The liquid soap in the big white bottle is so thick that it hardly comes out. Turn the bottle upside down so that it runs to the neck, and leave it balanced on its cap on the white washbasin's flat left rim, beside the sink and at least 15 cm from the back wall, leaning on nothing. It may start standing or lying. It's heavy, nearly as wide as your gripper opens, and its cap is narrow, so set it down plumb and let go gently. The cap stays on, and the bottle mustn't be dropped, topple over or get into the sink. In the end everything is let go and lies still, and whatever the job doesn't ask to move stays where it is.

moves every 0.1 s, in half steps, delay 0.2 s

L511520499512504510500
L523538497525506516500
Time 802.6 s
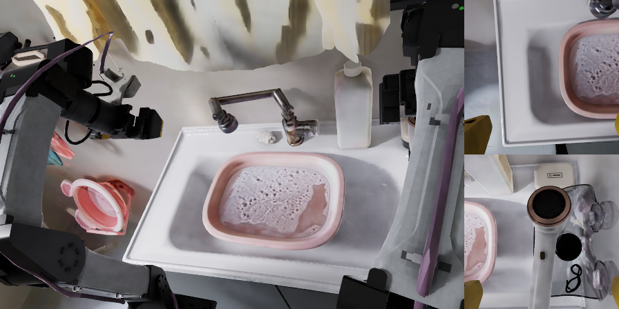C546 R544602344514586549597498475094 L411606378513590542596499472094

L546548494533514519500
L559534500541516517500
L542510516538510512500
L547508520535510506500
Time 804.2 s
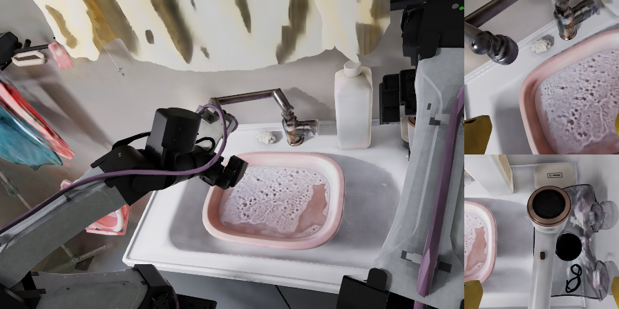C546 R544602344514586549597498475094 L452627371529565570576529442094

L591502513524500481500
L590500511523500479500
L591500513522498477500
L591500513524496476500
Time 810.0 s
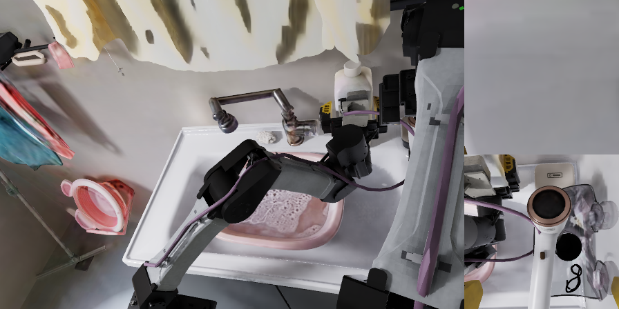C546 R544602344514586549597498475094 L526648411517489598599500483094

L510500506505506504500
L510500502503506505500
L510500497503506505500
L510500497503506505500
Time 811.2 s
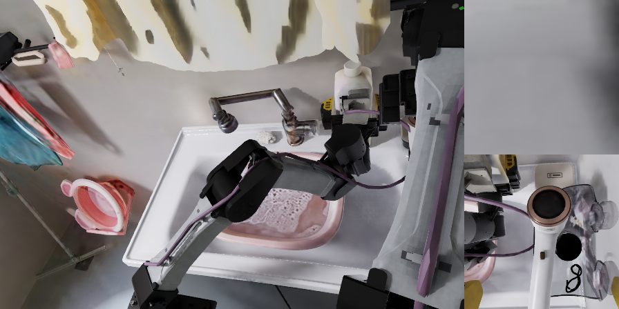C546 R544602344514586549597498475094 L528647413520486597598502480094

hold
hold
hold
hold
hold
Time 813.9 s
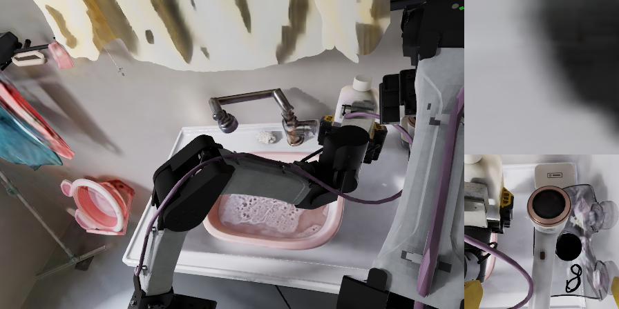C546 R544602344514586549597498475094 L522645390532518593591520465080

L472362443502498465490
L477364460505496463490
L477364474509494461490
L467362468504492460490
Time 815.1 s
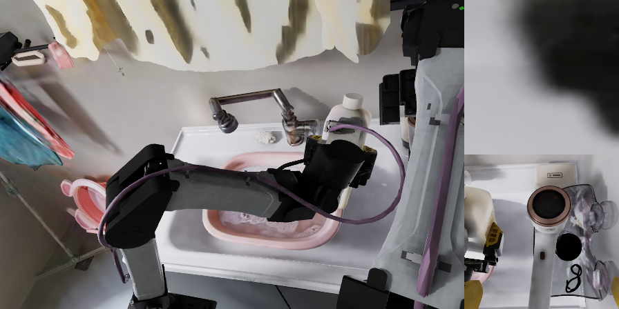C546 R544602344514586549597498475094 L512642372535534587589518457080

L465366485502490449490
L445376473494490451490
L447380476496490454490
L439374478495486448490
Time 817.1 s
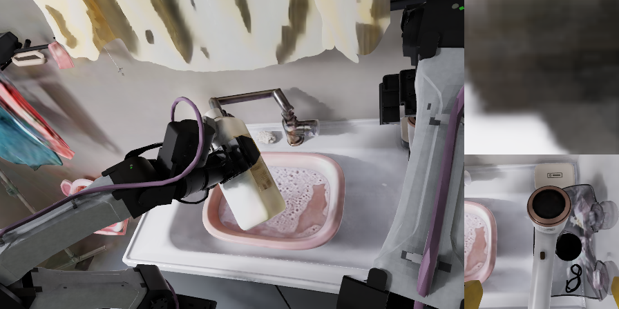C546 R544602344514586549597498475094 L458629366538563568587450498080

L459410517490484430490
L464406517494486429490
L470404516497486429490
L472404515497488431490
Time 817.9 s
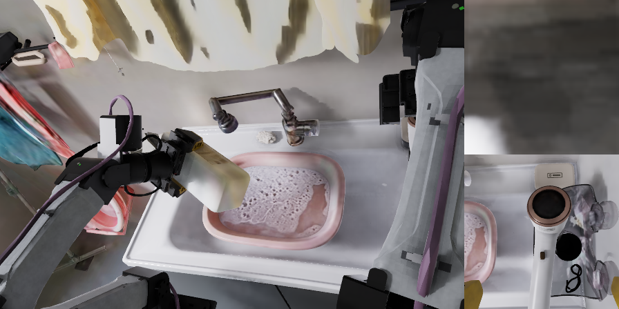C546 R544602344514586549597498475094 L434629371544570556553429547080

L483404520506496438490
L483406523507498440490
L484410522508498442490
L485416519506500443490
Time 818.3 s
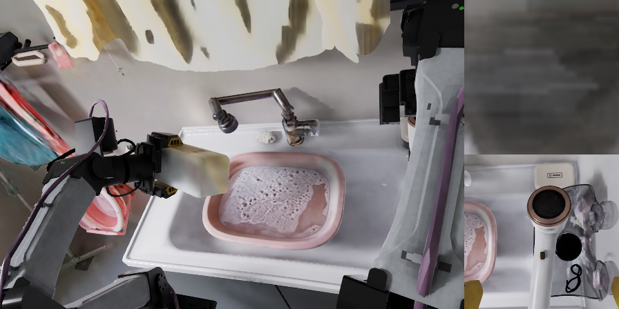C546 R544602344514586549597498475094 L424629373551567554528428564080

L486420516506500443490
L485424515506500443490
L484430513506500443490
L484432513506498443490
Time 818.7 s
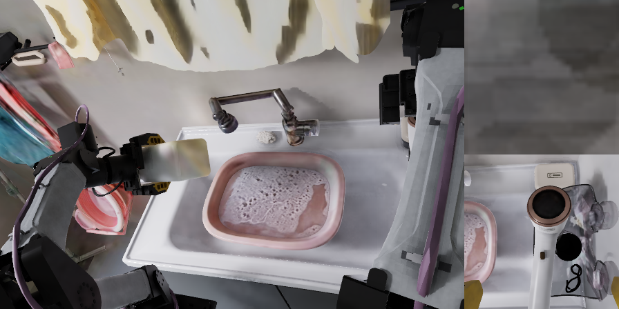C546 R544602344514586549597498475094 L415630376558563552504434575080

L484436513507498440490
L484438513507496440490
L484440513506494438490
L484440513505492436490
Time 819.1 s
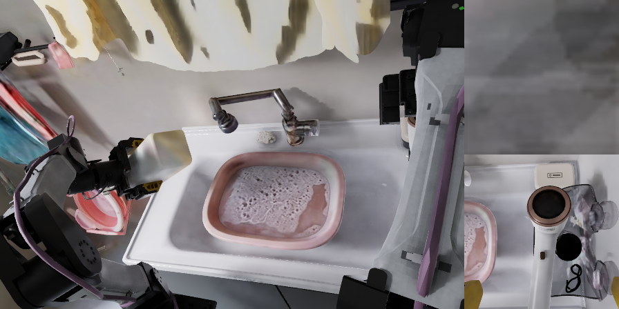C546 R544602344514586549597498475094 L406633378564557551484445582080

L482442514504490435490
L482442514503488433490
L484446513501484434490
L484446513500482432490
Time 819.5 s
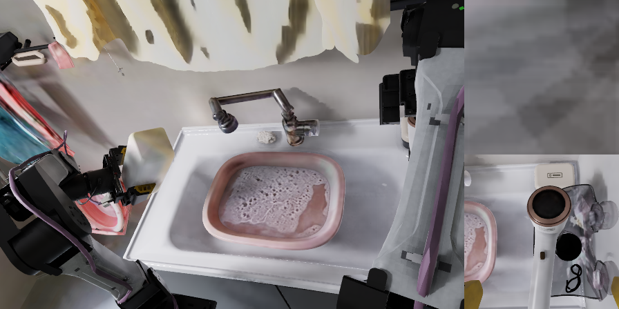C546 R544602344514586549597498475094 L398638380570550550468459585080

L484448513499478430490
L483450516497476427490
L484456517495474426490
L484458517492470425490
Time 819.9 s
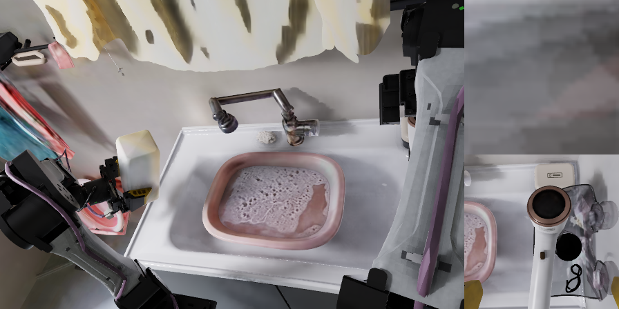C546 R544602344514586549597498475094 L392645381576541550456475586080

L495458516499474437490
L501456515505478450490
L506450515510480459490
L504450516507482462490
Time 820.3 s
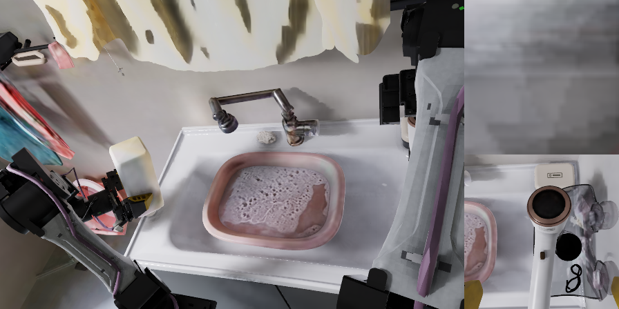C546 R544602344514586549597498475094 L389652381580530551449491585080

L503450514505482463490
L503450514502482465490
L504456512499482469490
L505464509498484471490
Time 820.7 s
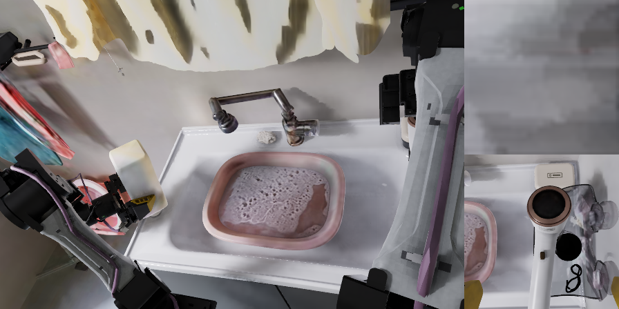C546 R544602344514586549597498475094 L389654382582523553448490585080

L504470507498486474490
L504472507498486474490
L505472504497488477490
L506472503496490480490
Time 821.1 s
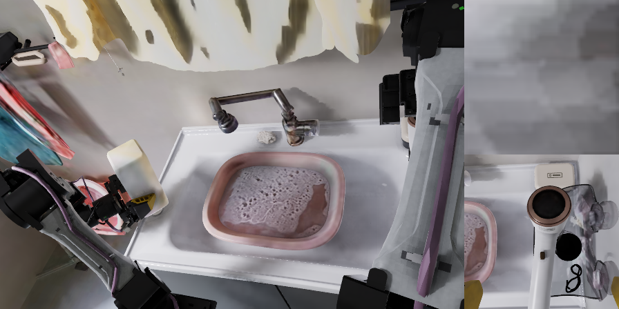C546 R544602344514586549597498475094 L389654383581519555446490583080

L506472503494492480490
L506472503494492480490
L506472503494492480490
L505474502492492481490
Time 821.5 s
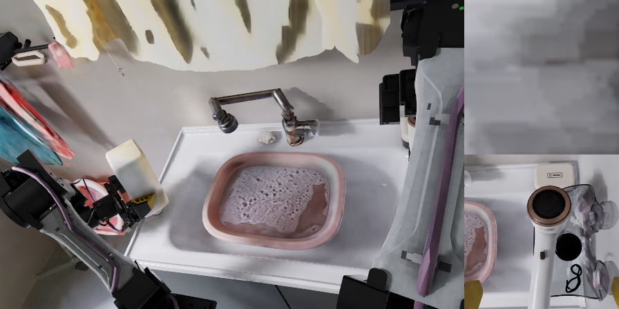C546 R544602344514586549597498475094 L389654383581517556445491583080

L505474502493492483490
L503474501493492483490
L504476500493492483490
L503478501493494486490
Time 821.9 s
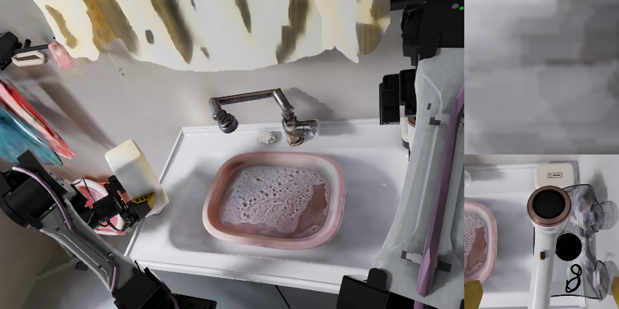C546 R544602344514586549597498475094 L389654383581516557444491582080

L503482501493496488490
L502486499496498493490
L500490500
L500496500
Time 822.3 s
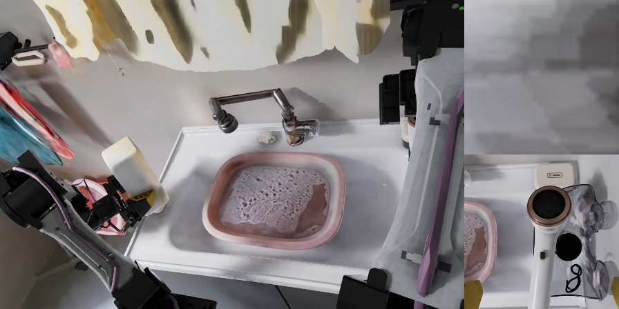C546 R544602344514586549597498475094 L389651383580513559441496581080

hold
hold
hold
L497506499503496501490
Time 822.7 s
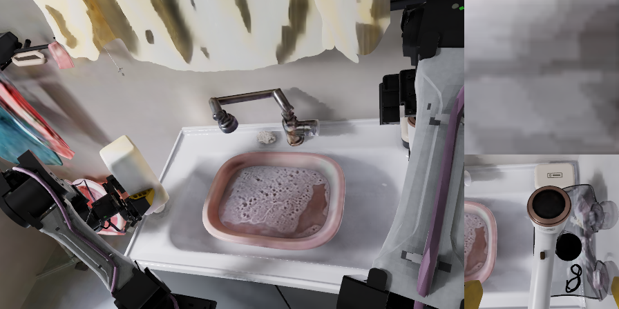C546 R544602344514586549597498475094 L389650383580511559441499580080

L496512497504494498490
L495518496506490494490
L495520496506490494490
L495522496503492494490
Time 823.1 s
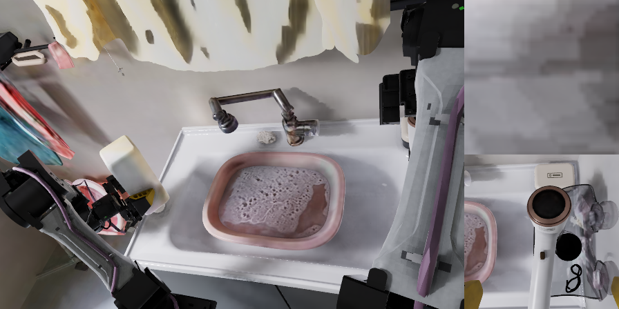C546 R544602344514586549597498475094 L390651383579511560440498580080

L498518496503494496490
L498512496
L500508496
L502508495
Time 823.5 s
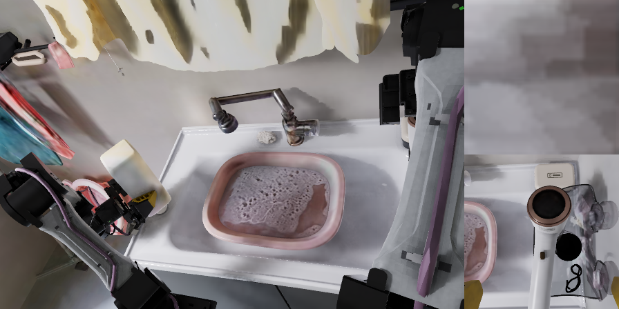C546 R544602344514586549597498475094 L389653383578507563437497578080

L502508495
L502508492
L502508492
L503508494
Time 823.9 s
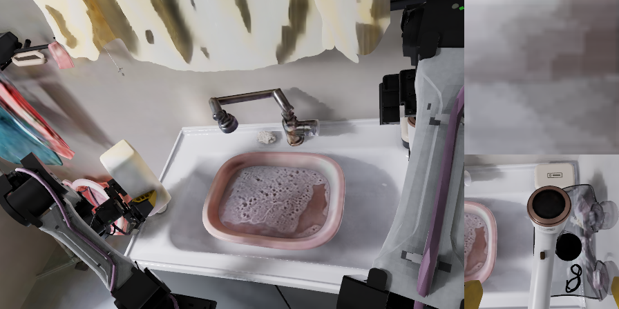C546 R544602344514586549597498475094 L389653384577507564437496577080

L502506495
L503506496
L503506496
L503504496
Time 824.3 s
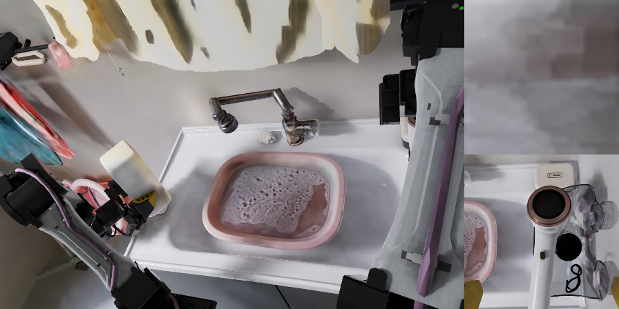C546 R544602344514586549597498475094 L389653383576506564436497577080

L503504496
L503504496
L503504496
L503504496
L503504496
L503504496
L501504497
L502504499498502501515
L502504499498502501515
L502504499498502501513
L501506497503504505500
L502506499504504507500
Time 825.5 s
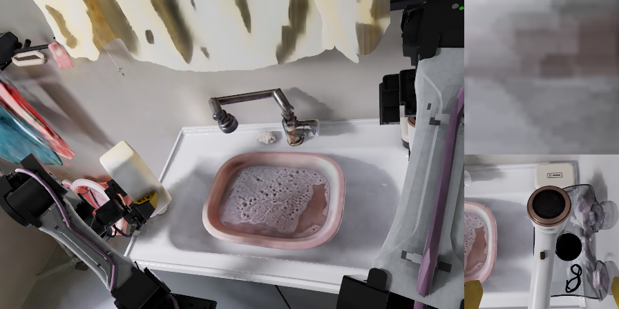C546 R544602344514586549597498475094 L389653383576506565435500576093

L502506499504504507500
L502506499504504507500
L502506499504502507500
L502504499503502505500
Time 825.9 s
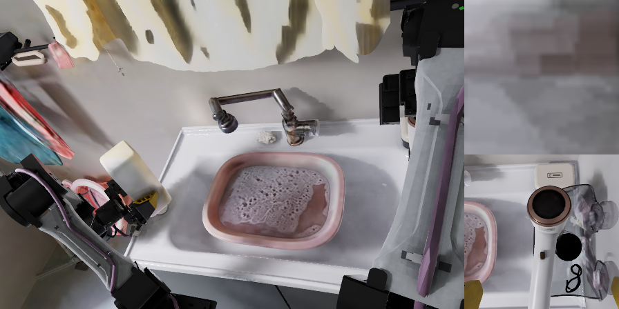C546 R544602344514586549597498475094 L389653383576506564435501576093

hold
hold
hold
L500496500
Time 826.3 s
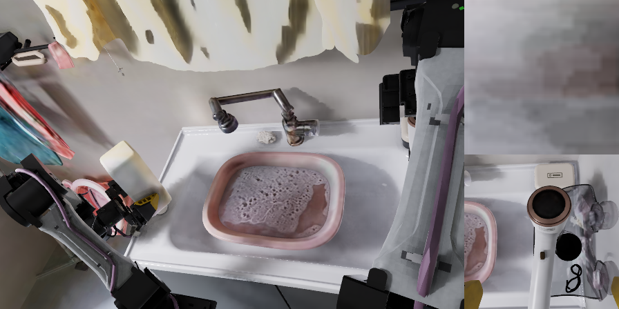C546 R544602344514586549597498475094 L389654383577507564436499577093

L500496500
hold
hold
L491496491498498501500
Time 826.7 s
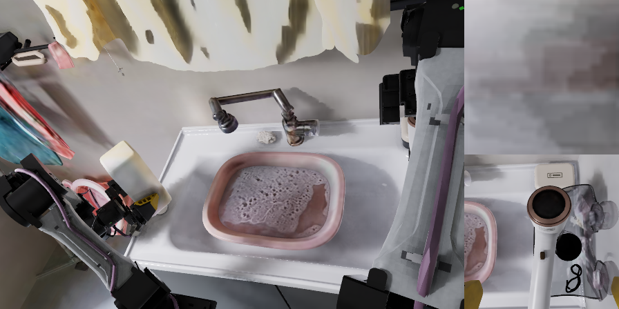C546 R544602344514586549597498475094 L389654383577507564436498577093

L483494484496496505500
L473492474492494506500
L465492469491492509500
L465496469489494508500
L468500469489494508500
L471500470488496507500
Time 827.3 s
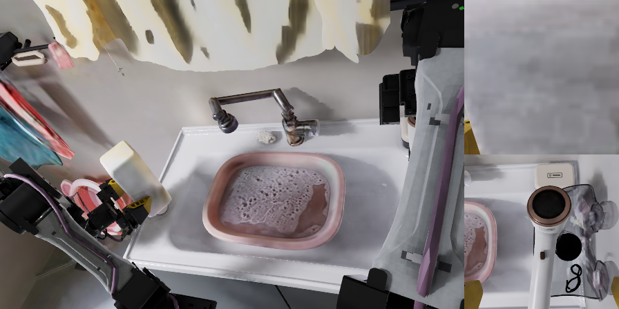C546 R544602344514586549597498475094 L384652379574512567433497574093

L471500470488496507500
L469498471489496506500
L470496473489496506500
L479494482490498503500
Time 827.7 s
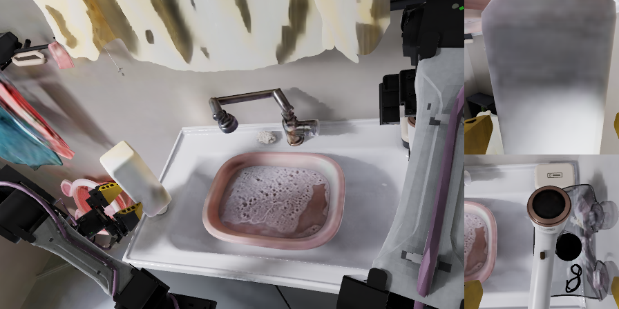C546 R544602344514586549597498475094 L379652375570518569430496572093

L480492483493498504500
L479492486493498504500
L476492485492496502500
L481492490494496501500
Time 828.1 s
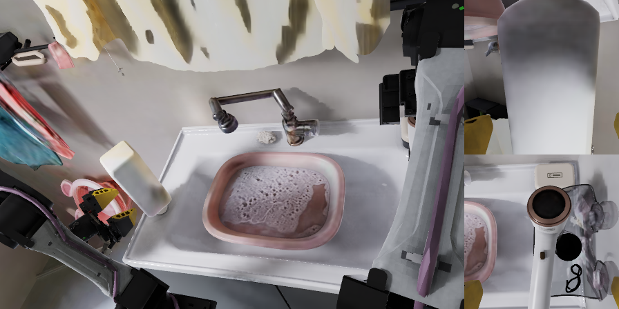C546 R544602344514586549597498475094 L376651371568523569429497571093

L484492491494498501500
L484492491
L479492491494498501500
L479492491494496501500
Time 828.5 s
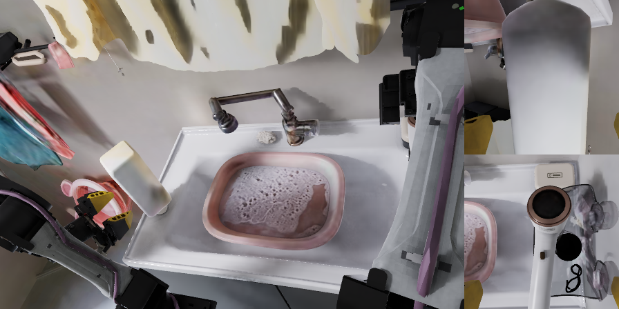C546 R544602344514586549597498475094 L374651369567526570428497570093

L482492491
L488492495
L490492498
L493494499
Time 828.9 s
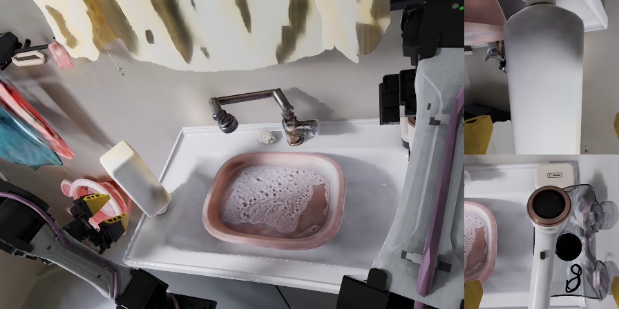C546 R544602344514586549597498475094 L371651368565528570427497569093

L494494501
L494494501
L494494501
L494494501
L496496500
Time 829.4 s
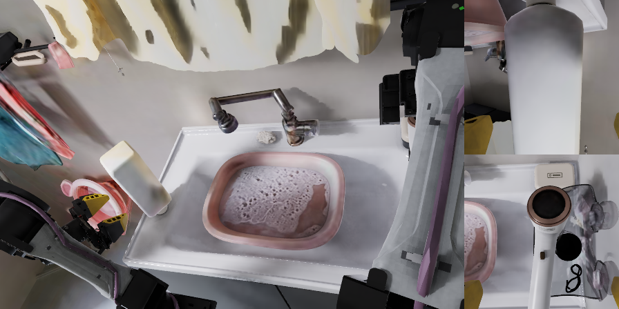C546 R544602344514586549597498475094 L371650368565529570427498569093

hold
hold
hold
hold
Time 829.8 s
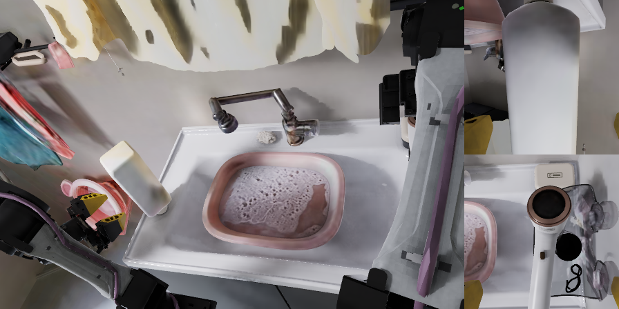C546 R544602344514586549597498475094 L370650368565529570427498568093

hold
hold
hold
hold
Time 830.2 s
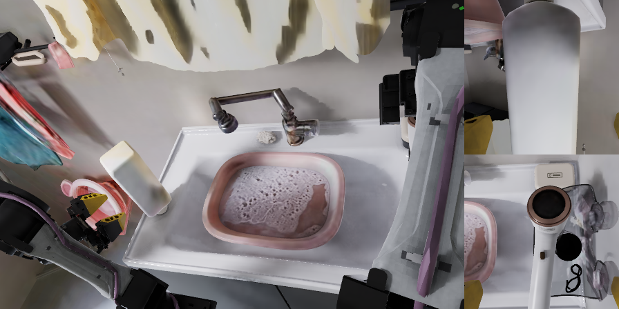C546 R544602344514586549597498475094 L370650368565529570427498568093

hold
hold
hold
hold
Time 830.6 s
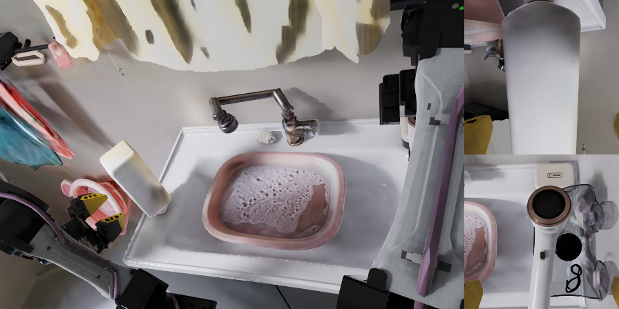C546 R544602344514586549597498475094 L370650368565529570427498568093

hold
hold
hold
hold
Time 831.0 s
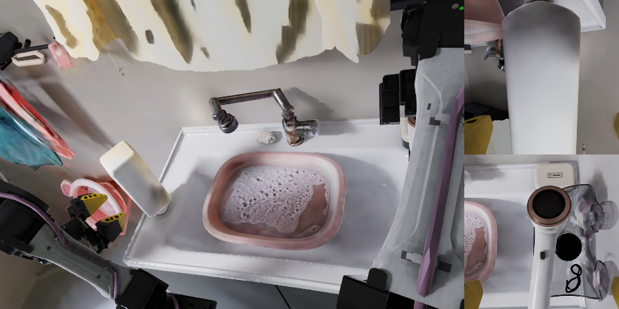C546 R544602344514586549597498475094 L370650368565529570427498568093

done
